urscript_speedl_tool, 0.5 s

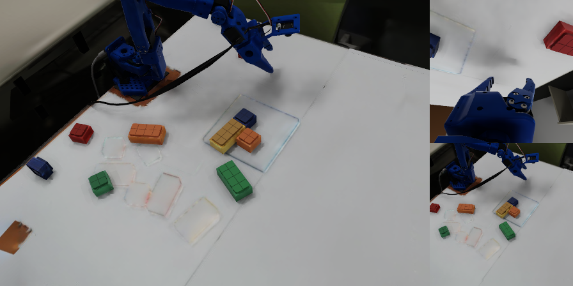R 55 484 547, 53 84 -6, 12 -1 99, 52. Camera 536, -9 80 59, 99 11 0

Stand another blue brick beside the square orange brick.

speedl(in_tool([0.029, 0.136, -0.020, -0.33, -0.44, -0.44]), a=5)
rq_move(139)
